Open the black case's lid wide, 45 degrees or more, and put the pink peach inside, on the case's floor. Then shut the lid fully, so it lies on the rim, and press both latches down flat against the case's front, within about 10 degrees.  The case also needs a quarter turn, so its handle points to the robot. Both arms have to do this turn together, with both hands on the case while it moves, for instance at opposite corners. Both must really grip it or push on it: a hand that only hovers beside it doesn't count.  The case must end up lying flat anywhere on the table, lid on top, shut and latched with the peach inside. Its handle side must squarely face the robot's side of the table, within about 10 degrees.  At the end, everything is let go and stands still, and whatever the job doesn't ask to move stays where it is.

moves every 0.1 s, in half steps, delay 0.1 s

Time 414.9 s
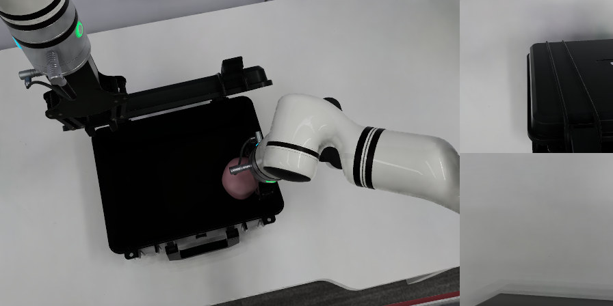C568 R513697324492596527525528407062e564596283 L465632314502600496597499525022e444567273

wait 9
R500488500
R501476496
R499454492
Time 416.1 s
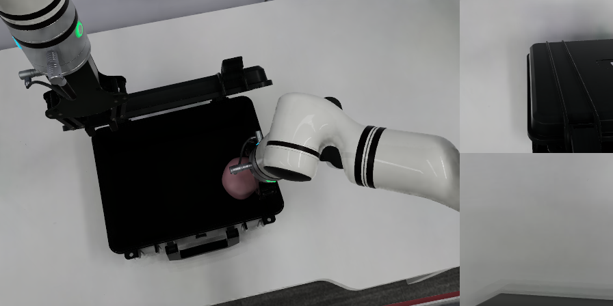C568 R514696324493596527524528407061e565595283 L465632315502600496597499525022e444567273

R498438487
R509414483500496500500
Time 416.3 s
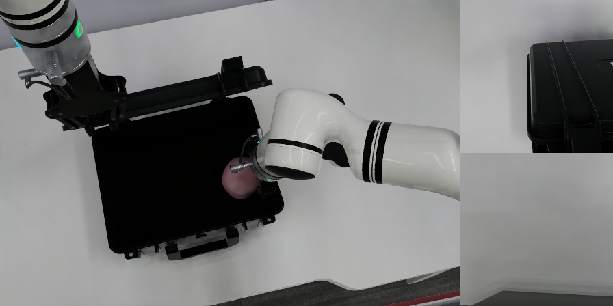C568 R514691322493596527524528407061e567593285 L464632315502600496597499525022e444567273

R516394478500492500500
R563418477503478494500 Le496488501
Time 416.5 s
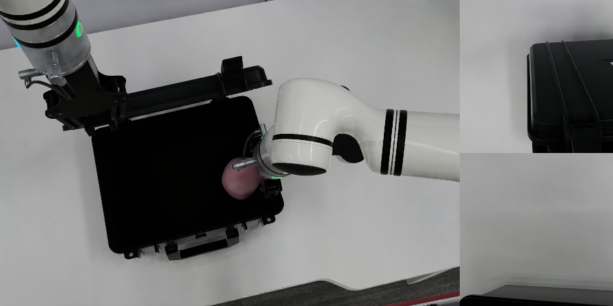C568 R515682320493596526526527407061e571590288 L464632315502600496597499525022e444566273

R604448474504464491500 Le496486501
R617470470502458486500 L499504492
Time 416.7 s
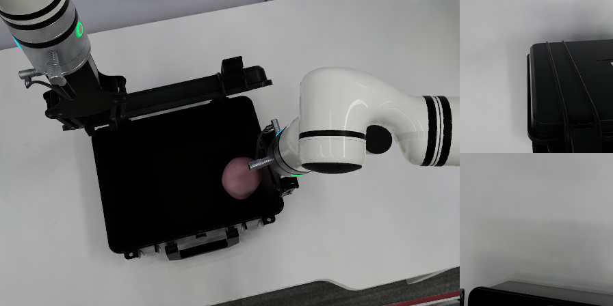C568 R525674316493596527541527413061e582586291 L464632315502600496597499525022e443566273

R599472471504456487500 L503508484
R563480467504458489500e567486492 L508518467504500503490
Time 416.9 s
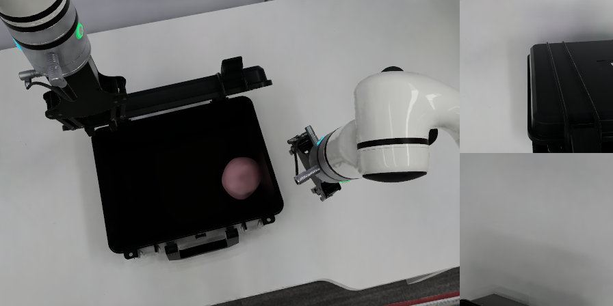C568 R534672314494596527552527419061e590584291 L464633314502600497597499525022e442566272

R538484468504460491500e542494491 L510524453506500503490
R517488464502460490500 L515538438508500501490
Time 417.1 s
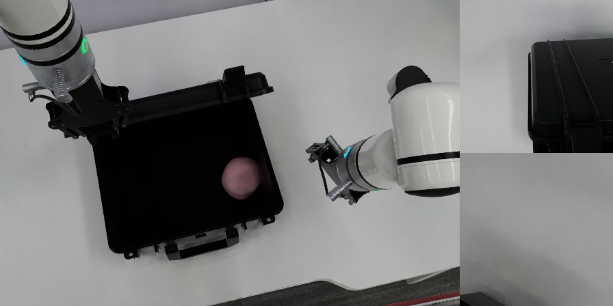C568 R541670311494596528568525431061e597582291 L466635310500600500597500525022e438571270

R513490464502458488500 L517548430510500502490
R506490465504458491500 L517560426510502502490e459552456
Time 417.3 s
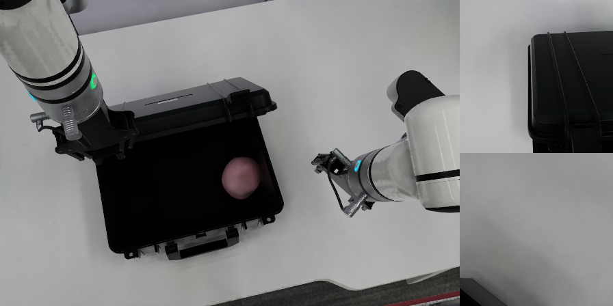C568 R543670307495596528579521442061e598581291 L467639303499600504597500526022e435577266

R504488466504458491500 L517566428510502502490e463546455
R500488467504458491500 L516572436512502502490
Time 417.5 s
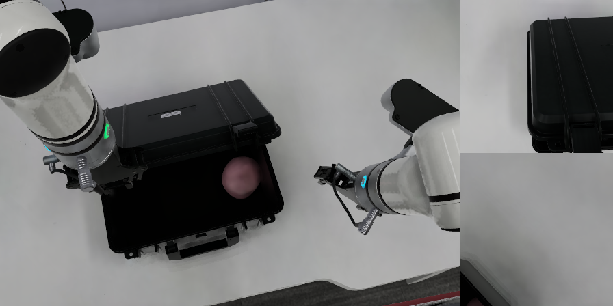C568 R544669304495596528587518455061e599579291 L469646296498600508597499525022e431583261

R495490471504456491500e497496504 L515576442511500504490
R484492475504460491500e485502503 L513582448511500504490
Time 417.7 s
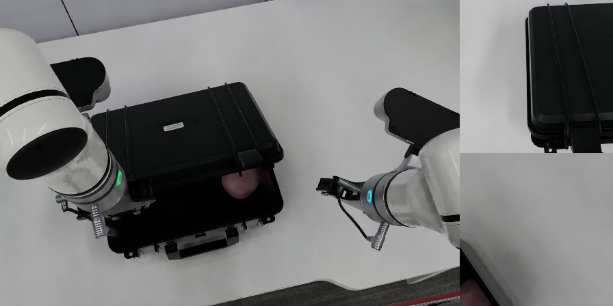C568 R545668302494596529593516466061e599578291 L470652292497599512597500525022e430587258

R476496477501464492500 L512584453514500502490
R461500479501464494500 L511582463514500502490
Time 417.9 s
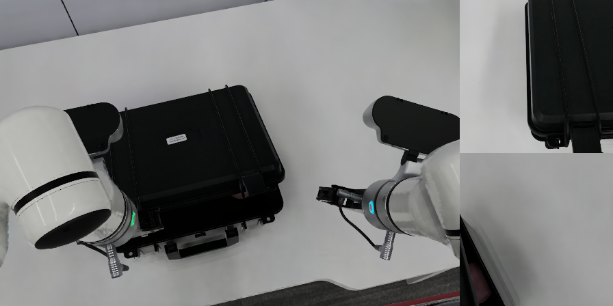C568 R544668300495595530597512479061e597578292 L471660287496599517597500525022e429593252

R456500482501468494500 L510580469512500502490
R448502487501468494500 L508570477510500502490
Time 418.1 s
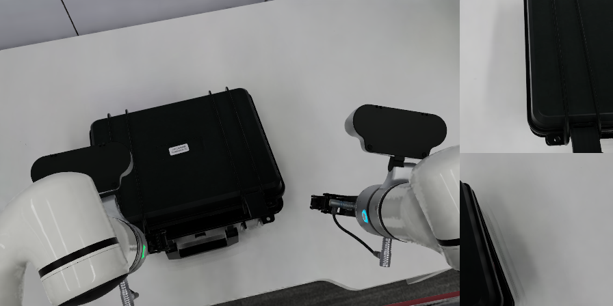C568 R542668299494595530599509490061e594578293 L472669284494597522597500525022e429598247

R443502488501468494500 L505558485508500501490
R439504487501468494500 L504540489
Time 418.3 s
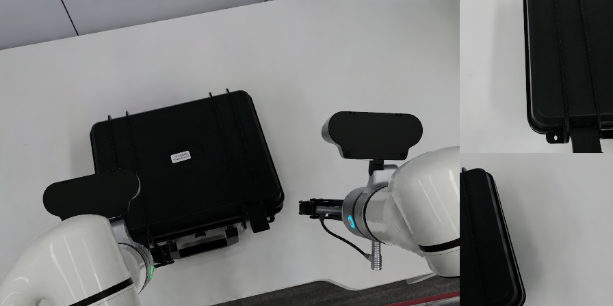C568 R538668299494595530600506501061e589577294 L472676282494597525597500525022e429602242

R437504487501466492500 L503528492502500500490
R440510485499472494500e448516497 L503514494502500500525e507512485
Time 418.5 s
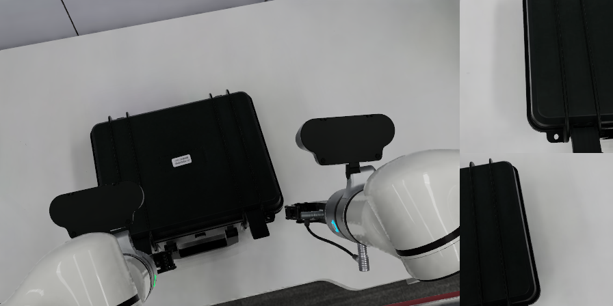C568 R531669299494595531599501515061e583577295 L473680282493596527597500525022e430603240

R440514483499478496500e453522492 L503504494500500500525e504510489
R456520482498488500500 L506490491498500498520
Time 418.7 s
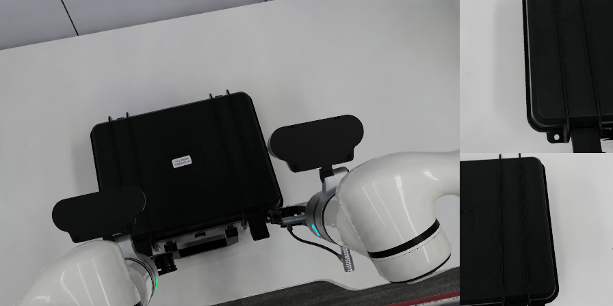C568 R527670298494595531598500522061e579578294 L472680282493596528597500525034e430604239

R465520481498494502500 L506476489498500498505
R478512486 L486468487500500500500
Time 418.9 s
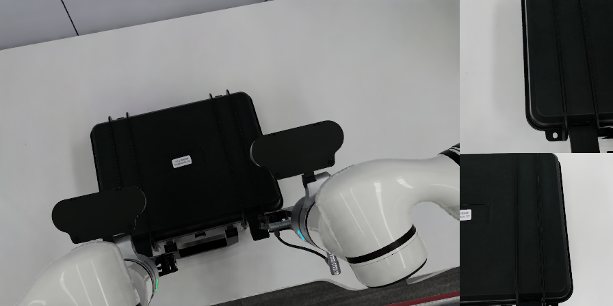C568 R524672298494595531597499524061e576580294 L473678281494596528597499524046e430604238

R484504487 L469464490502500500500
R490500490 L463482493502498502500
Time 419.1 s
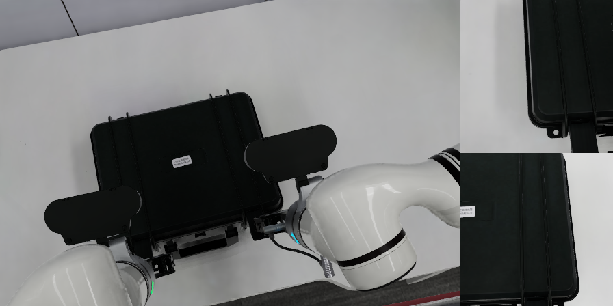C568 R523673297493595530597499525061e575581293 L471675280494596529597499524046e428603238

R492500490 L466500496502498502500
R492500490 L482504497
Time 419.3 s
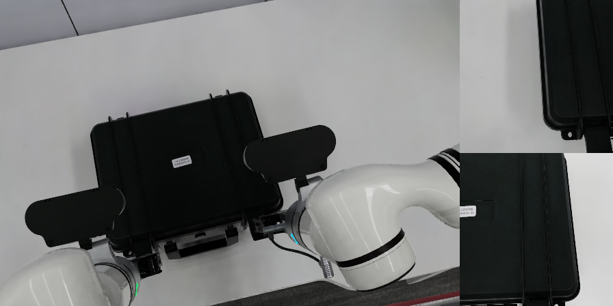C568 R523673297493595530597499525061e575581293 L467674280492595530597500525046e426602237

R492500490 L495502495
R492500490 L505502497
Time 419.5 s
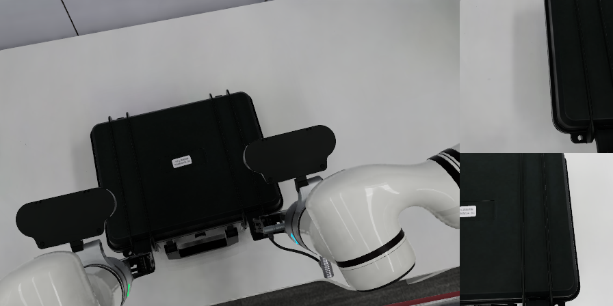C568 R523673297493595530597499525061e575581293 L466674280492595530597500525046e424601235

R492498490 L503502496
R494498491 L503502496
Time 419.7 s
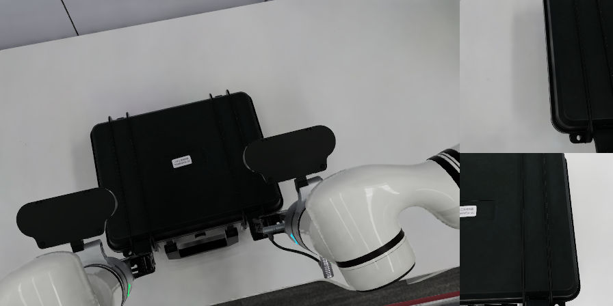C568 R523673297493595530597499525061e574581293 L466674280492595530597500525046e424601235

R495500493 L501500494
R495500495 L501500494
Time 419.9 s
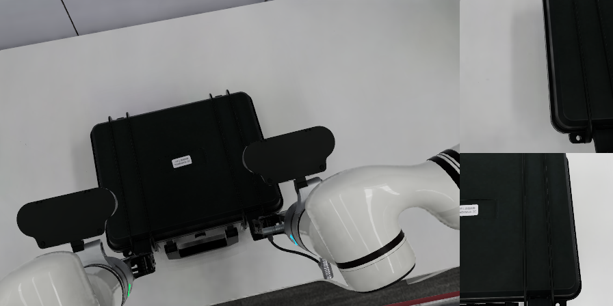C568 R523673297493595530597499525061e574581293 L466674280492595530597500525046e424601235

R495500495 L501502496
R495500495 L501502496
R495500493 L501502496
R495500493 L501502496
R495500493 L501502496
R495500495 L501500496
R495500495 L501500496
R497500495 L501502496
R497500495 L501502496
R497498495 L501500496
R497498495
R497500495
R496500497
R496500497
R496500497
R497498495
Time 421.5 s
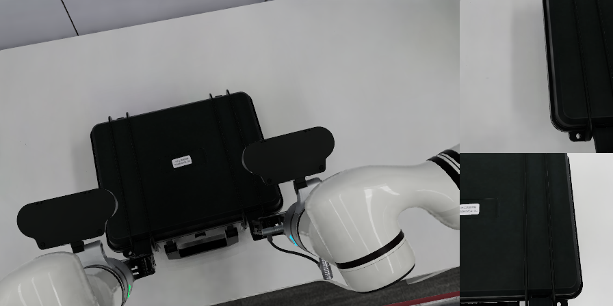C568 R522673297493595530597499525061e574581293 L466674280492595530597500525046e424601235

R497498495
R496500497
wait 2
R500514490 L501512496
R501528482 L501524492
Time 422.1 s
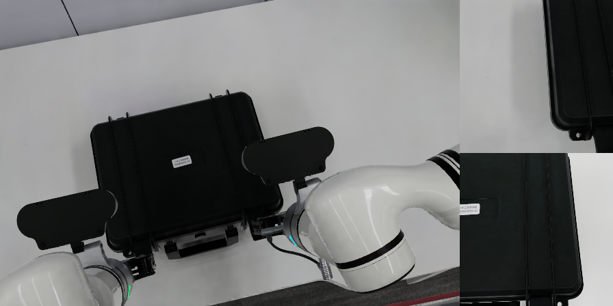C568 R522673296493595530597500525061e574581293 L466675280492595530597500525046e424601235

R504548478 L502540490
R502558480 L502550490
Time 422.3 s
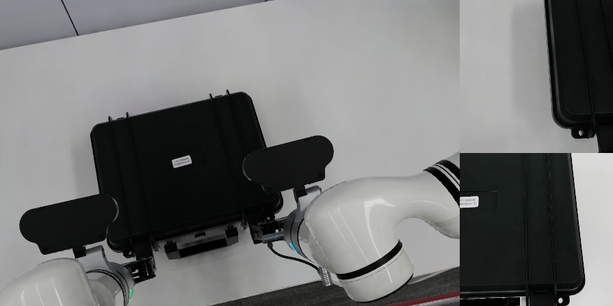C568 R523678295493595530597499526061e574584292 L466679279492595530597500525046e424603233

R497556495e509552473 L500550502
R492548511e511548473 L500546514
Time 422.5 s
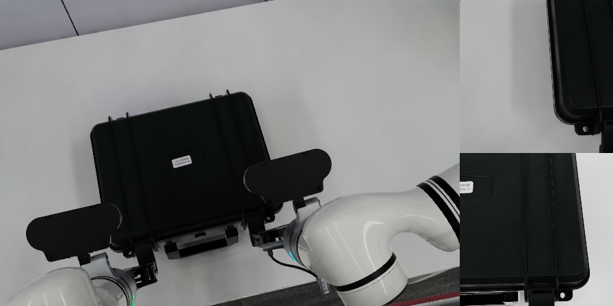C568 R523682294493595530597499526061e574587290 L466683278492595530597500525046e425603232

R494536521 L498530522
R494522523 L498518520
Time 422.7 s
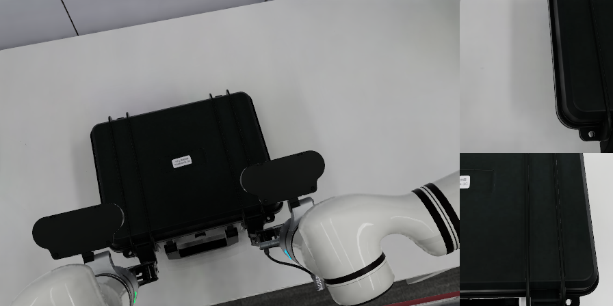C568 R522687296493595530597499526061e575591288 L465687280492595530597500525046e425604231

R492510521 L499510518e505504497
R496504513 L500506514e503504494
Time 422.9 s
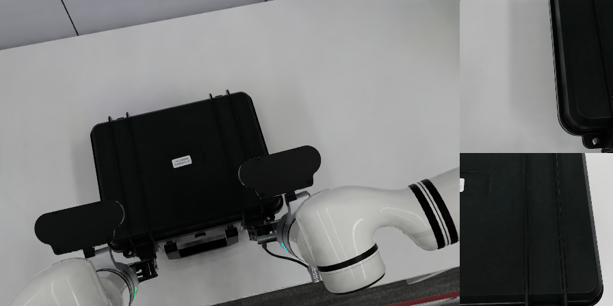C568 R521689299493595529597499525061e575592288 L465689282492595529597501525046e426604232

R495500507e503512492 L500504512
R495498505e506514491 L499502516
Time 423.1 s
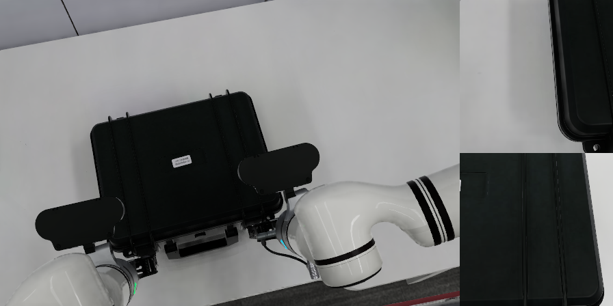C568 R521689299493595529597499526061e575592287 L464689283492595529597500525046e426605231

R501500496 L501500516
R504500489 L501498514
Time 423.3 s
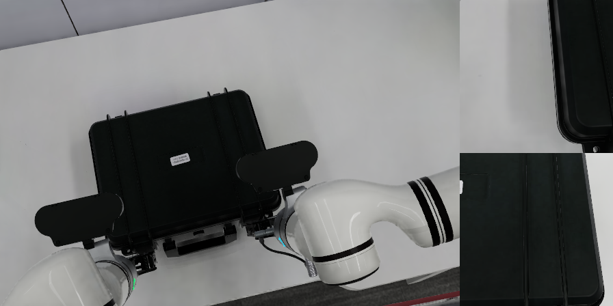C568 R521689299492595530597500525061e576593287 L464689284492595529597501525046e426604232

R502500488 L500498510
R503500494 L501500506
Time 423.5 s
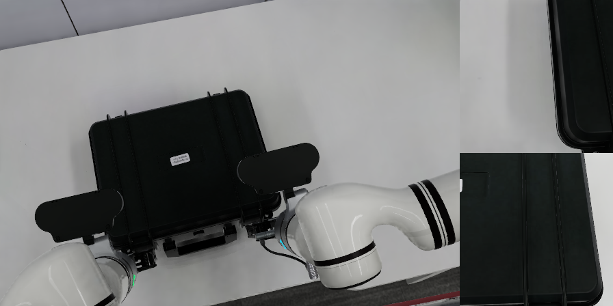C568 R521689298492595530597500526061e576594287 L464689285492595529597500525046e426604233

L501500506
L501498506
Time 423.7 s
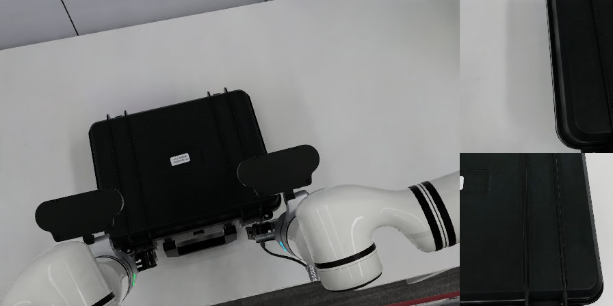C568 R521689298492595530597500526061e576594286 L464689285492595529597500525046e426604233

L501498504
L501498504
L499498506
L499498506
L501498504
L501498504
L499498506
L499500506
L499500504
L501498504
L501498504
L499498504
L499498504
L499498504
L499500504
L499500504
L499500504
L499500504
L499500504
L499498504
hold
R502496486 L504496491
R507492475 L505492481
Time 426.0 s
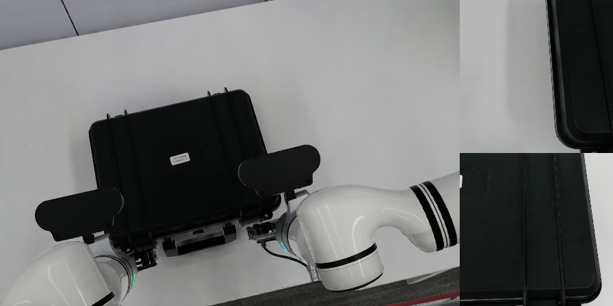C568 R522688297493595530597500525061e576594286 L464689285492595530597500525046e426604232

R522470465494500499500 L507470459494502499500
R539446462490500498500 L507450440489502496500
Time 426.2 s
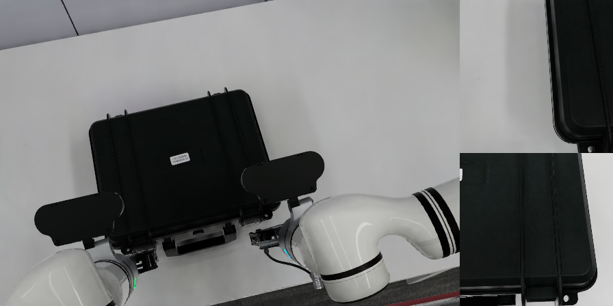C568 R523686293493596528597500525061e578593287 L465686281493595529597500525046e425604232

R555430479487502496500e550472517 L498434445485500495500
R563428491483502493500e558464518 L492428452480500496500
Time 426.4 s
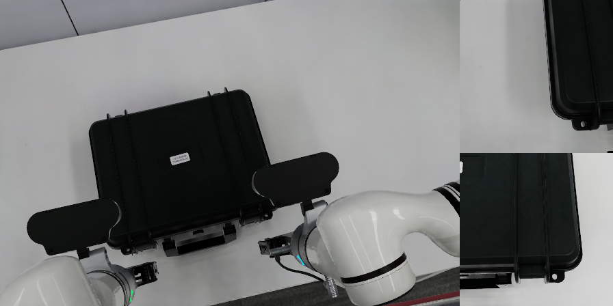C568 R527679290493597523597501525061e582591289 L465680276495597524597499525046e423602232

R551448499489502494500 L493444470486500498500
R535468500492500497500 L498466479492500499500e499496506
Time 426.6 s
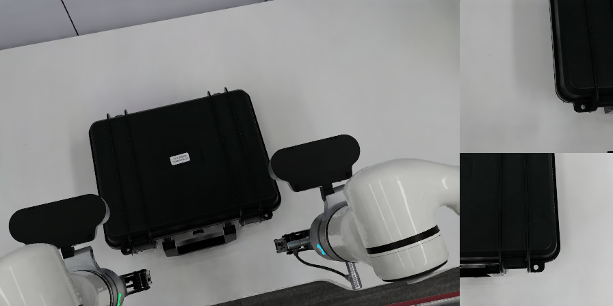C568 R533673290496598518597500524061e586588290 L465673273496598519597499525046e422600234

R512484500 L499486486e504504499
R506494503 L503496492
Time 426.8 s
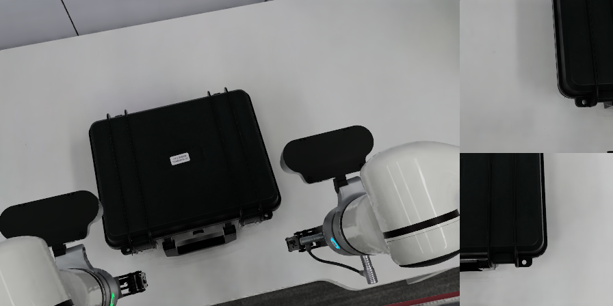C568 R535671290496599517597500525061e588586291 L464671272496598518597500525046e422600234

L503500494
L503500494
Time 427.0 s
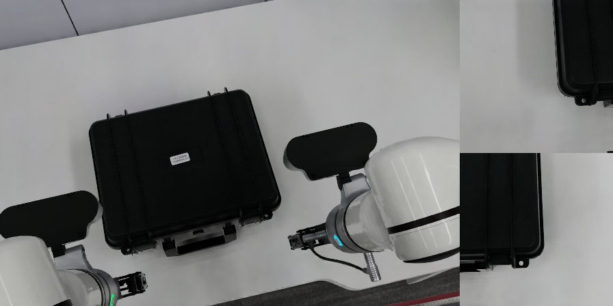C568 R535671290496599517597500525061e588586291 L464671272496598518597500525046e422600234

L503500494
L503500494
L501500496
L501500496
hold
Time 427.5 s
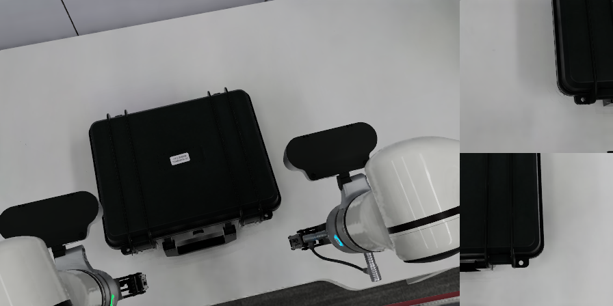C568 R535671290496599516597500525061e589586291 L465671271496598518597500525046e422600234

hold
hold
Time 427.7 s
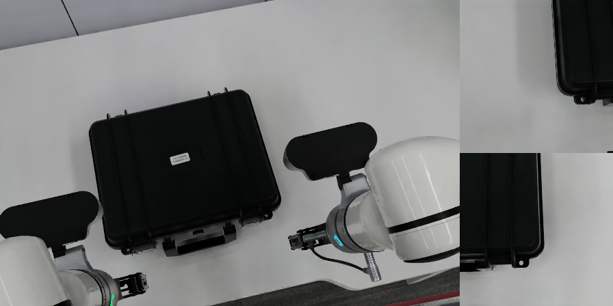C568 R535671290496599516597500525061e589586291 L465671271496598518597500525046e422600234

hold
hold
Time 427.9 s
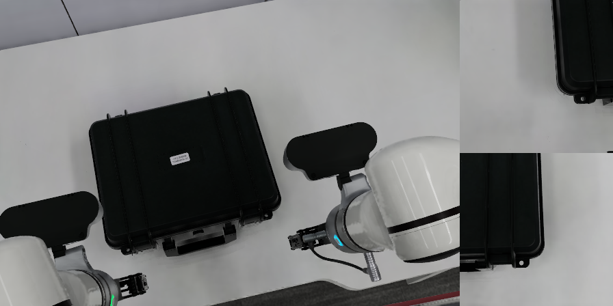C568 R535671290496599516597500525061e589586291 L465671271496598517597500525046e422600234

hold
hold
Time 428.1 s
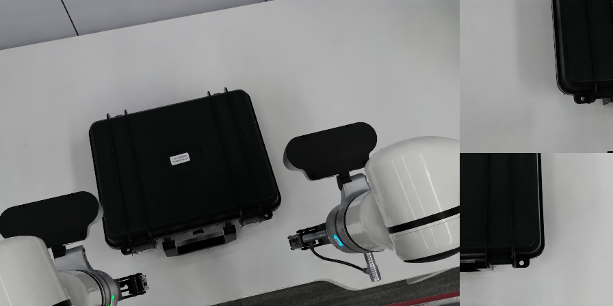C568 R535671290496599516597500525061e589586291 L465671271496598517597500525046e422600234

hold
hold
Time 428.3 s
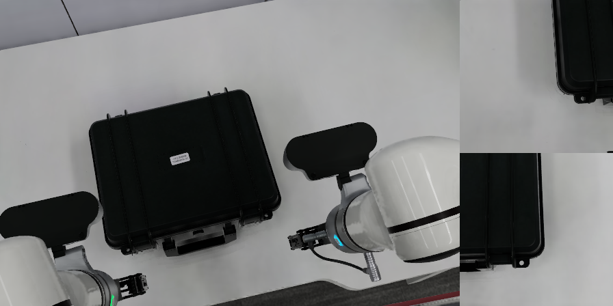C568 R535671290496599516597500525061e589586291 L465671271496598517597500525046e422600234

hold
hold
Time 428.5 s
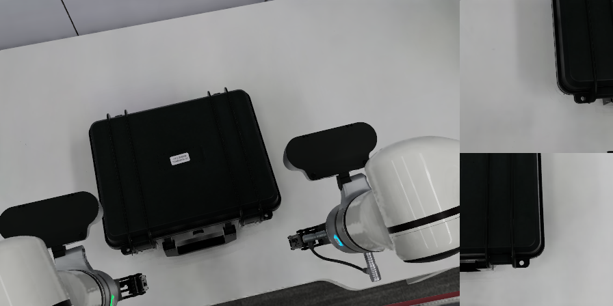C568 R535671290496599516597500525061e589586291 L465671271496598517597500525046e422600234

hold
